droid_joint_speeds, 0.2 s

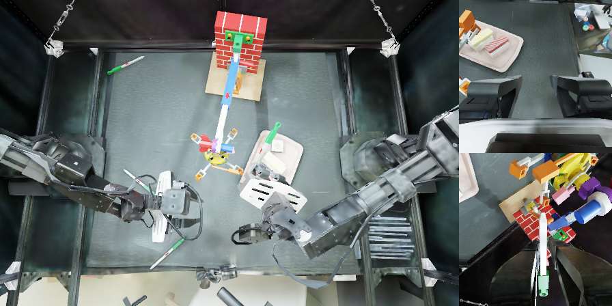R joints 31 5 1 -46 91 -30, -52 -81 272, 67 28 -69, 22 81 55, 6. L joints -27 -10 33 42 23 -60, -143 56 199, -9 -76 -64, -99 4 10, 33. Camera -165 -10 877, 23 -1 -97, -1 -100 1

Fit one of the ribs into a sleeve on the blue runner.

[0.00, -0.19, 0.26, -0.34, -0.13, -0.25, 1.00, -0.06, -0.06, -0.22, 0.46, 0.52, -0.47, 0.47]
